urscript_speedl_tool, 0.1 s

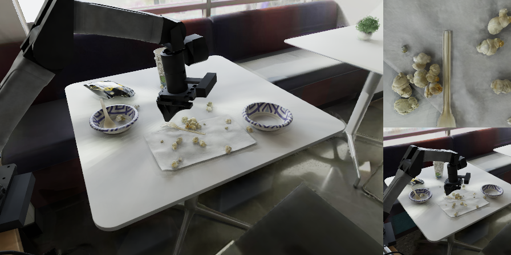R -74 394 623, 10 99 0, -37 4 -93, 35. Camera 443, -1 58 82, 100 2 0

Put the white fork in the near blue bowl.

speedl(in_tool([-0.011, 0.012, 0.056, -0.07, -0.05, 0.00]), a=5)
rq_move(136)
